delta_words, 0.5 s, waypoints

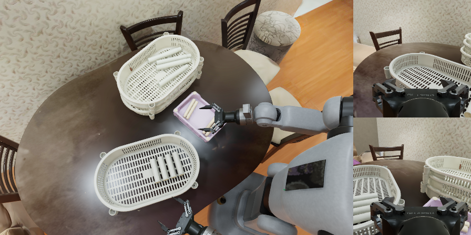R 102 922 431, -93 34 11, 10 -6 99, 102. L -48 929 40, -79 35 51, 53 -3 85, 102. Camera 1107, 0 90 43, 100 0 0

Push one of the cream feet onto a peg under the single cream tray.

R left 39 down 12 near 32 tipaway 9 ccw 32 tipright 15 L left 36 down 27 away 71 tipnear 9 cw 10 tipright 9
